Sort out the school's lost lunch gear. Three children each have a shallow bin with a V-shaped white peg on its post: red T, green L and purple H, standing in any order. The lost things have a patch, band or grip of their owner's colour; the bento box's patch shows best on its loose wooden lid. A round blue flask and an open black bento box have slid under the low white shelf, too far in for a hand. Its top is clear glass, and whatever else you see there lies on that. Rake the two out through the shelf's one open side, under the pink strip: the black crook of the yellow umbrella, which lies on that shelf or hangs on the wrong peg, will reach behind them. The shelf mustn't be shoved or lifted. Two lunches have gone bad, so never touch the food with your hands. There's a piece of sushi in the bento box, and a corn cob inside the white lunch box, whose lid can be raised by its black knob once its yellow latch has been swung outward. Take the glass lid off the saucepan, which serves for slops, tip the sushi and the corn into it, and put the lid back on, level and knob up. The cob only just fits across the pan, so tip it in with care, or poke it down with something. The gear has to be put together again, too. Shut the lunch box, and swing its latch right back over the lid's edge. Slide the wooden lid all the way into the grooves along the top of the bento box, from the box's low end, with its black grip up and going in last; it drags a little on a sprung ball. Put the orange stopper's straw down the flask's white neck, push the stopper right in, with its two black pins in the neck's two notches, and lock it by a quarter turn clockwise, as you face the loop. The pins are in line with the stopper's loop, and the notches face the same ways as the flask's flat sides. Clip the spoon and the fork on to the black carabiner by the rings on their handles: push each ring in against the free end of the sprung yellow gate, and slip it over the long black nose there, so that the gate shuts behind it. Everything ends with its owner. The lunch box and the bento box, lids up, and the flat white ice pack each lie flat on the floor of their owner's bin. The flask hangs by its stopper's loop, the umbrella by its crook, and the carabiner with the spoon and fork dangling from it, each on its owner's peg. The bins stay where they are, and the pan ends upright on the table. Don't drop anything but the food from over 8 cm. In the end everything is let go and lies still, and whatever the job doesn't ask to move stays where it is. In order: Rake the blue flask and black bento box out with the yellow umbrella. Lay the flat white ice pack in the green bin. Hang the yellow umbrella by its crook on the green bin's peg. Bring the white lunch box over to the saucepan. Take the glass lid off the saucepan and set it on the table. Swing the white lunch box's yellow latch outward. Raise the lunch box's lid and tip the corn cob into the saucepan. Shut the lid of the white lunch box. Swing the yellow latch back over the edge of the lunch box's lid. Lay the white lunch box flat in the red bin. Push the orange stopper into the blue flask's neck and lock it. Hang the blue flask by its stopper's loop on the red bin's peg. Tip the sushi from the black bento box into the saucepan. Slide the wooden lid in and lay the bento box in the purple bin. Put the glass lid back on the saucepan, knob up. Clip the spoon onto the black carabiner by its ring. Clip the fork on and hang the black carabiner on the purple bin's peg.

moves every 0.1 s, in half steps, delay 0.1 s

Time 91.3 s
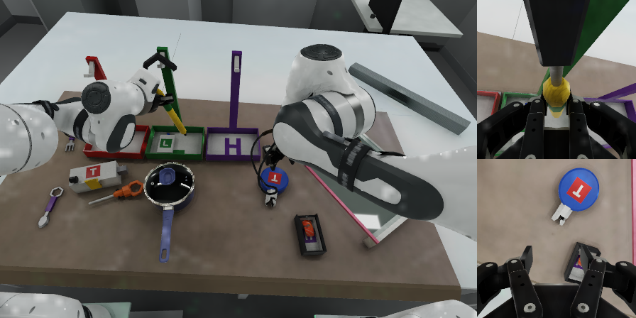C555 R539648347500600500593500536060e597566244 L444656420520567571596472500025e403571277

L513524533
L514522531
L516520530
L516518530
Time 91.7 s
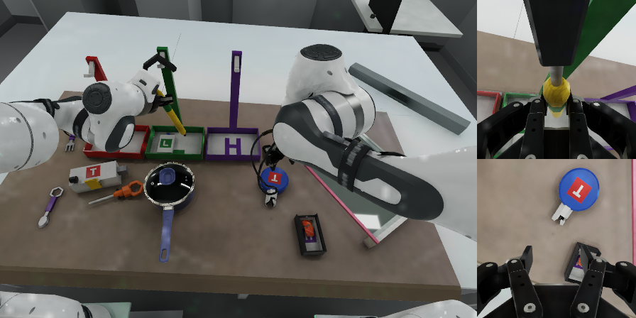C555 R539648347500600500593500536060e597566244 L444658420519567571596473500025e403572278

L516514528
L514512529
L514512529
L514512529
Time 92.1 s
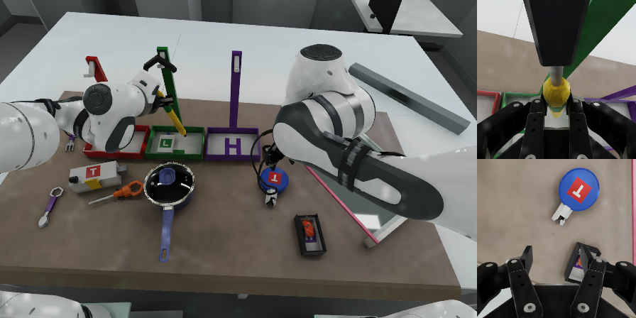C555 R539648347500600500593500536060e597566244 L444658421519567571596472500025e403572279

L513512527
L511510522
L507506512
L502500506
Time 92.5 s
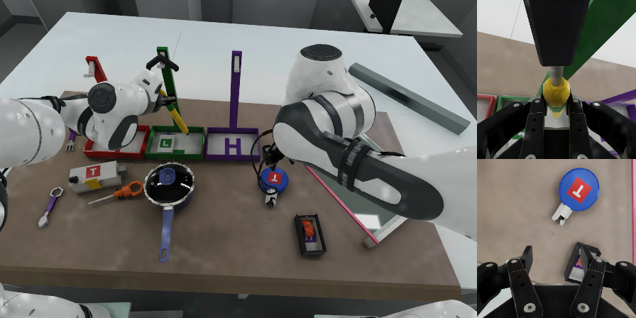C555 R539648347500600500593500536060e597566244 L446660424520567571596471500025e403573282

L499496498
L498494494
L497494493
L496496491
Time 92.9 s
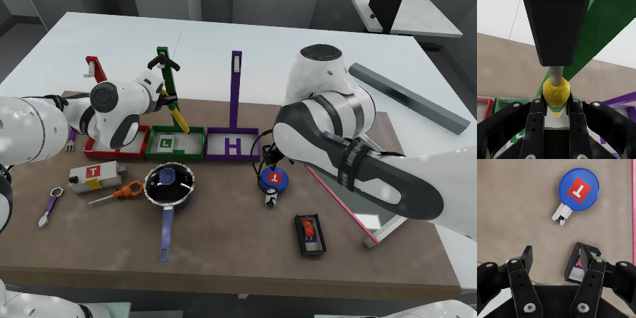C555 R539648347500600500593500536060e597566244 L446660425520567571596471500025e403574284

L497496493
L496496491
L496496491
L496496491
L496498491
L496500491
L496504491
